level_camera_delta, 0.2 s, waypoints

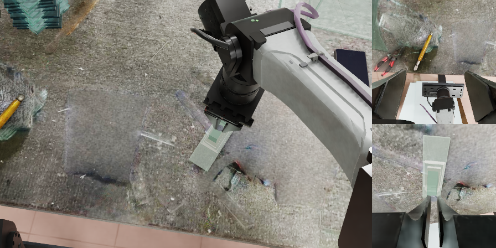R 110 626 254, 8 99 14, 89 -1 -46, 10. L -240 402 303, 4 90 43, 99 1 -11, 87. Camera 699, 7 93 37, 100 -8 0

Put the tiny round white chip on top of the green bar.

R502503504502500501490 L500500500500500500501
